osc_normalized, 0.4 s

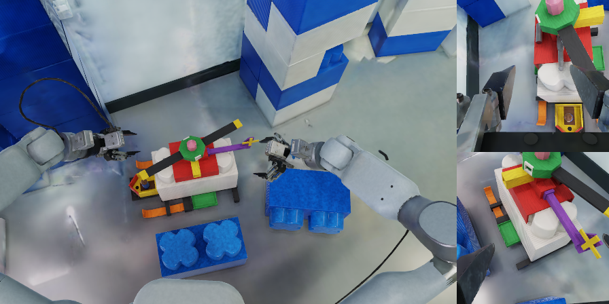R 536 -134 409, 23 66 -71, 97 -16 17, 101. L 554 237 440, 40 -59 -70, -92 -27 -29, 53. Camera 52 -42 1570, 40 0 -92, 4 -100 2

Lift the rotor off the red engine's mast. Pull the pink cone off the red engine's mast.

[0.115, 0.268, -0.068, 0.046, 0.039, 0.027, -1.00, 0.103, -0.168, -0.186, 0.039, 0.133, -0.059, -0.03]
